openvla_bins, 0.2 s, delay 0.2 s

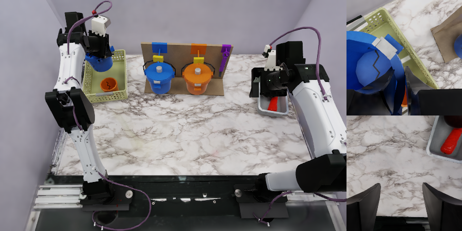R 333 -86 749, -2 -7 100, 100 -3 2, 66. L -294 -285 883, 33 -31 89, 91 37 -21, 15. Camera 852, 0 -49 -87

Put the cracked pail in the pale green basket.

128 128 128 128 128 128 189 126 126 133 128 127 128 0
